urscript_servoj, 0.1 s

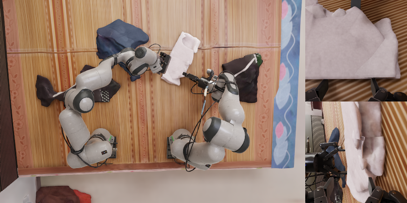R joints -28 25 0 -139 79 113 -73, 457 -289 76, 38 82 -42, -19 -38 -91, 67. L joints 19 70 -59 -100 42 142 61, 518 -155 22, -17 -47 -87, -94 35 0, 81. Camera 460 -15 1603, -12 -4 -99, 1 -100 4
servoj([-0.4908, 0.4421, -0.0010, -2.4285, 1.3864, 1.9748, -1.2691]) # right
rq_move(63) # right
servoj([0.3358, 1.2296, -1.0216, -1.7464, 0.7403, 2.4862, 1.0570]) # left
rq_move(24) # left

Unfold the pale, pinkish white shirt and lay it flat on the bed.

servoj([-0.4846, 0.4667, 0.0001, -2.4226, 1.3995, 2.0010, -1.2984]) # right
rq_move(64) # right
servoj([0.3387, 1.2297, -1.0212, -1.7509, 0.7387, 2.4852, 1.0556]) # left
rq_move(25) # left
